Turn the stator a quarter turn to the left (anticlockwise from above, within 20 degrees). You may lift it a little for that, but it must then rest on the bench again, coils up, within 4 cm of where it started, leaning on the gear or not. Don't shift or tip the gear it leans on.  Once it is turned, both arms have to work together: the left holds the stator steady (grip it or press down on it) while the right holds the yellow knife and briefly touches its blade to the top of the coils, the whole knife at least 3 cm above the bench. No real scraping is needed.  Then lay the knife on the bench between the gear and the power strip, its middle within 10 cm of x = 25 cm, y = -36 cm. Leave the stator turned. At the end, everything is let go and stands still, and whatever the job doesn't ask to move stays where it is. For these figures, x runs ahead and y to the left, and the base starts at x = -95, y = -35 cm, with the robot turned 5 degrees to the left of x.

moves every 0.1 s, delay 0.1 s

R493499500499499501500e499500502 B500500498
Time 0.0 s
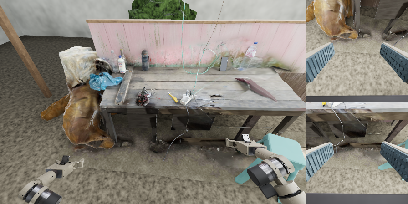C542 R609665366505567574600498495076e612630246 L391693354501570571600502497077e383634233 E500541

R476498497497497503500e498498507
R454495493495495505500e496497512
R437493486492493507500e494495518
R426493476489490506500e493493522
R423493465487487503500e491492524
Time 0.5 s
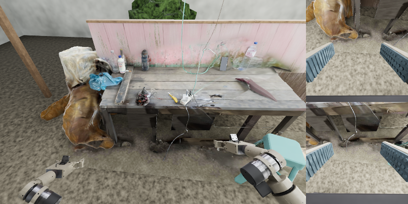C542 R581663359490576564599508507076e610628253 L391693354501570571600502497077e383634233 E500541

R427494454485486501500e490490525
R438496447485486497500e490489524
R453497444487485493500e490489522
R468499446489486491500e491490519
R482500454491489491500e492491516
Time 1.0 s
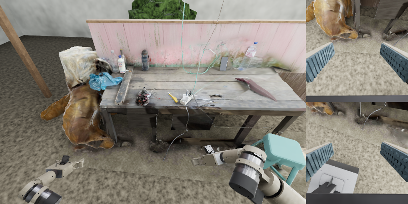C542 R550662329483592536595505531076e605623264 L391693354501570571600502497077e383634233 E500541

R492499466494491492500e494493512
R497499482497495495500e496496507
R499500494e498498503
hold
hold
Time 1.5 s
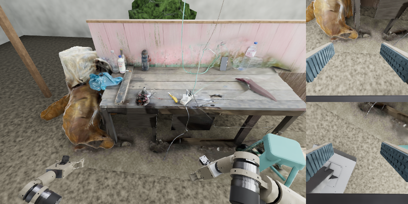C542 R548662320488595529592500539076e604621268 L391693354501570571600502497077e384634233 E500541

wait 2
L504501500499501500500e501500501
L517505499497502499500e505501506
L534509497494504498500e509501512
L550510494491507498500e514501518
L563508492488511498500e518500523
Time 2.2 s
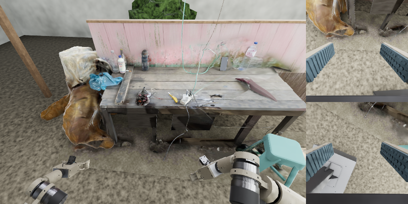C542 R548662320488595529592500539076e604621268 L405696352507577564599500490077e388634239 E500541

L572504488487514499500e521498528
L578498483487516501500e523496529
L579492478487519502500e525494531
L575485474488522504500e527491531
L567479470489523506500e527488531
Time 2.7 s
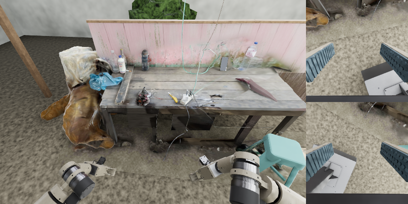C542 R548662320488595529592500539076e604621268 L447695339520591536590496457077e401631254 E500541

L557474468491524508500e527486530
L544471470493524511500e526484528
L532470473495523512500e524483526
L522471477497521511500e521483521
L514474481498518511500e519484517
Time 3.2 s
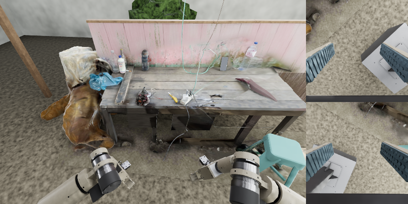C542 R548662320488595529592500539076e604621268 L468680322511598515563505422077e414623268 E500541

L507477486499514510500e516486514
L503482491500510507500e511490510
L502490496500506504500e506494506
L501497499e503497502
hold
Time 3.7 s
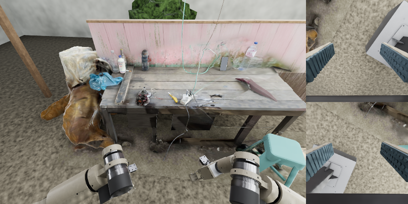C542 R548662320488595529592500539076e604621269 L470673317502599513548511413077e420618274 E500541

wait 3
B505500500
B510500499
B515500500
B518500500
B519500500
B519500500
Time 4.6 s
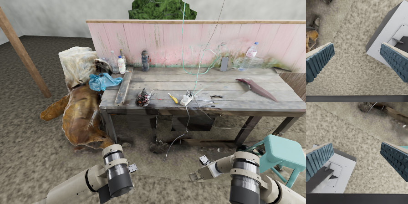C541 R549666322488595529592500539076e605625271 L471677319501599513549511413077e422622275 E500541

B519500500
B519501500
B520501500
B520501500
B520501500
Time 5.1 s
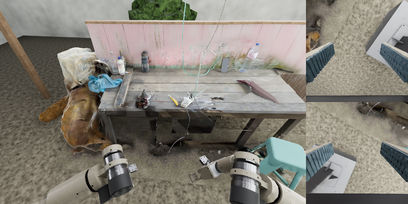C542 R552667320488595529592500539076e608626269 L474678317501599513549511413077e424623273 E500541

B520501500
B520501500
B519501500
B519501500
B519501500
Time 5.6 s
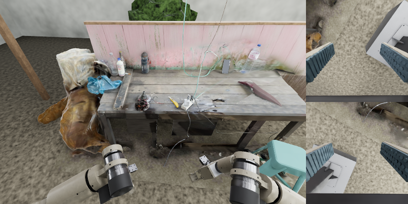C541 R550666322487595529592500540076e606624271 L472676319501599513549511414077e422622274 E500541

B520501500
B520501500
B520502500
B520502500
B520502500
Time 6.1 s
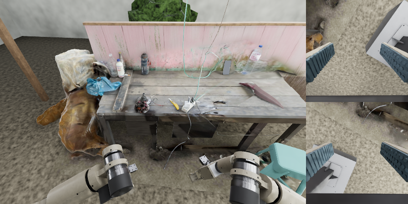C542 R551667321487595529592500540076e608626270 L473678317501599513550511414077e424623273 E500541

B520502500
B520501500
B519501500
B519501500
B519502500
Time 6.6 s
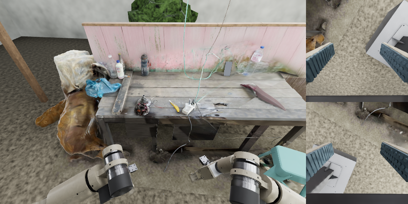C541 R550666320487595529592500540076e606625269 L471677316501599513549511414077e422622271 E500541

B519502500
B520502500
B520502500
B520501500
B520501500
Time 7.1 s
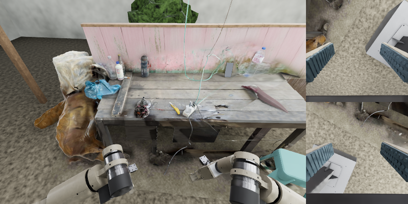C542 R550669321487595529592500540076e607627270 L472679317501599513549511414077e423625272 E500541

B519501500
B519502500
B519502500
B520502500
B520502500
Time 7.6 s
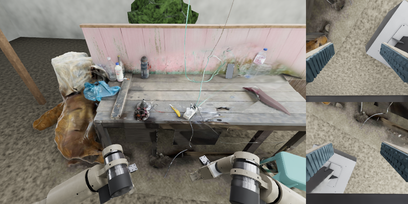C541 R549664321488595529592500539076e605623269 L471675318501599513548511413077e421620274 E500541

B520501500
B520501500
B520501500
B519501500
B519502500
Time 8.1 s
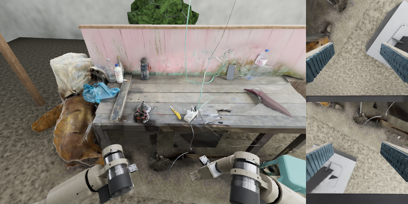C542 R549667319487595529592500539076e604625268 L470677316501599513549511413077e421623272 E500541

B519502500
B520502500
B520502500
B520501500
B520501500
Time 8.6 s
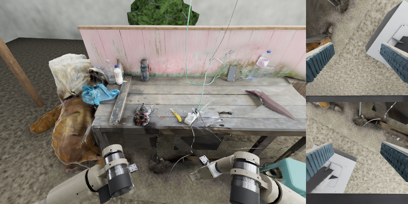C541 R551666320487595529592500540076e607625270 L472677317501599513550511414077e423622272 E500541

B520501500
B520502500
B519502500
B519502500
B519502500
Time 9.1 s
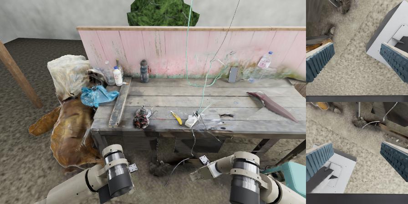C542 R552668319487595529591500541076e609627269 L474679315501599513550511414077e426624270 E500541

B519501500
B520501500
B520501500
B520502500
B520502500
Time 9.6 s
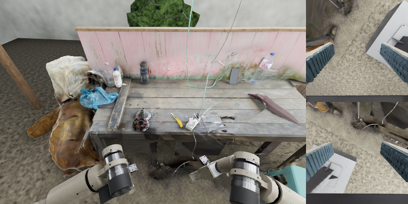C541 R552666323487595529592500540076e608624272 L474676319501599513550511414077e425622275 E500541

B520502500
B519502500
B519501500
B519501500
B520501500
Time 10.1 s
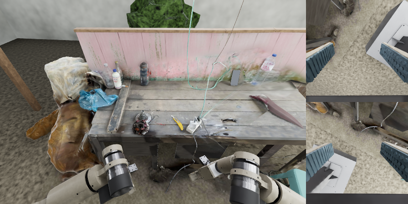C541 R550665322488595529592500539076e605623271 L471675320502599513548511413077e422621276 E500541

B520502500
B520502500
B520502500
B520502500
B520501500
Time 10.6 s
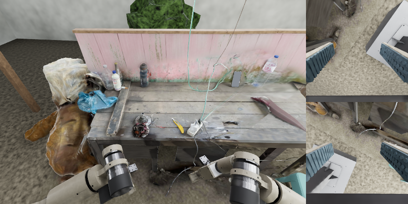C541 R552666323487595529592500540076e608625273 L473677319501599513550511414077e424622274 E500541

B519501500
B519501500
B519502500
B519502500
B520502500
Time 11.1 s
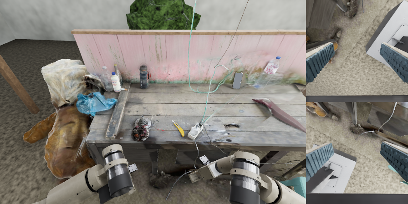C542 R551669318487595529592500539076e607627267 L473679315501599513549511413077e423625270 E500541

B520502500
B520501500
B520501500
B519501500
B519502500
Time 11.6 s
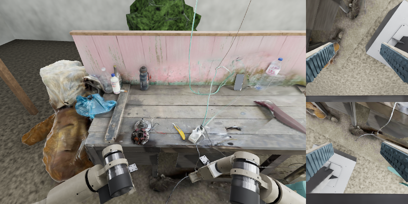C541 R550667321487595529592500540076e606626270 L472678318501599513549511413077e422623273 E500541

B519502500
B520502500
B520502500
B520501500
B520501500
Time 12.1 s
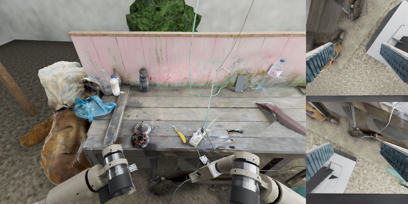C542 R548667319487595529592500539076e604626268 L470678316501599513549511413077e421623272 E500541

B520501500
B520502500
B519502500
B519502500
B519502500
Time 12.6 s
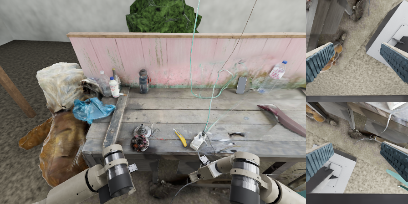C541 R550667321488595529592500539076e606626270 L472678318501599513549511413077e422623274 E500541

B520501500
B520501500
B520501500
B520501500
B519502500
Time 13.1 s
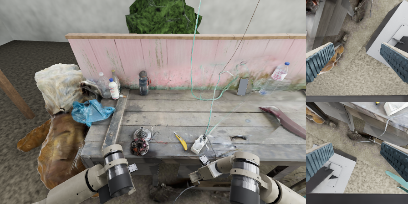C541 R550668320487595529592500540076e606626269 L472678317501599513549511414077e423624272 E500541

B519502500
B519502500
B520502500
B520501500
B520501500
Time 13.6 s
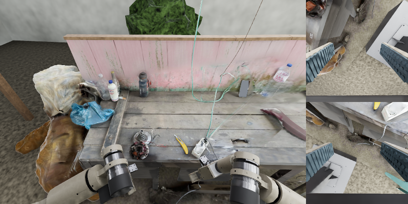C542 R551666321487595529592500540076e607625270 L472677318501599513549511414077e423622273 E500541

B520501500
B520502500
B519502500
B519502500
B519502500
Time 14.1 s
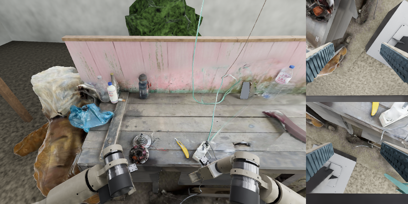C540 R553664325487595529591500540076e610623275 L475675321501599513550511414077e426620276 E500541

B520501500
B520501500
B520501500
B520502500
B520502500
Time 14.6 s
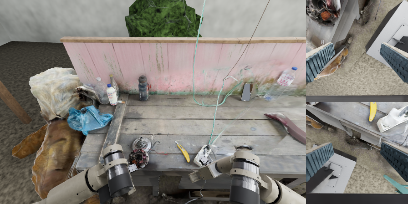C542 R554664320487595529592500540076e610623269 L476675316501599513550511414077e426620271 E500541

B520502500
B520502500
B519501500
B519501500
B519501500
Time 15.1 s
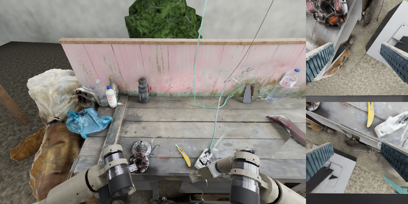C542 R547668319488595529592500539076e602627268 L468679316501599513549511413077e419624272 E500541

B519502500
B520502500
B520502500
B520502500
B520501500
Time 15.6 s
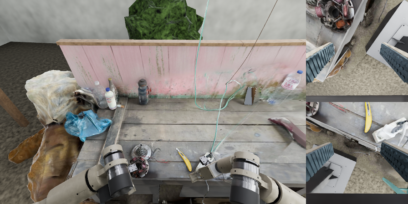C541 R554667323487595529591500540076e610626273 L475678319501599513550511414077e426623274 E500541

B520501500
B520501500
B520502500
B519502500
B519502500
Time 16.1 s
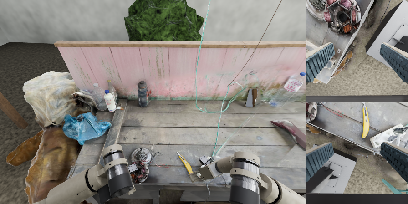C542 R547665323487595529592500539076e603624272 L469676320501599513549511413077e420621276 E500541

B519502500
B519501500
B520501500
B520501499
B520501500
